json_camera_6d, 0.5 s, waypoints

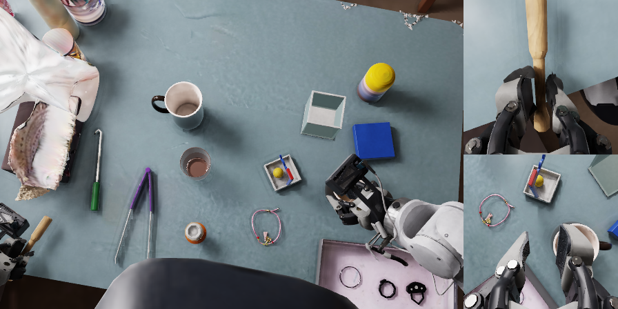R 206 75 904, -52 -23 82, 69 -68 25, 31. L -444 211 980, 19 -8 98, 86 50 -12, 12. Camera 1039, 0 -23 -97
{"right": {"position": [0.206, 0.075, 0.904], "rotation": [-0.499, -0.702, -0.508, 0.693, -0.675, 0.253], "gripper": 0.031}, "left": {"position": [-0.444, 0.211, 0.980], "rotation": [0.481, -0.861, -0.164, 0.856, 0.501, -0.125], "gripper": 0.012}}

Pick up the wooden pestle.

{"right": {"position": [0.246, 0.106, 0.886], "rotation": [-0.400, -0.506, -0.764, 0.614, -0.767, 0.187], "gripper": 0.032}, "left": {"position": [-0.439, 0.202, 0.985], "rotation": [0.728, -0.653, -0.209, 0.627, 0.757, -0.182], "gripper": 0.000}}
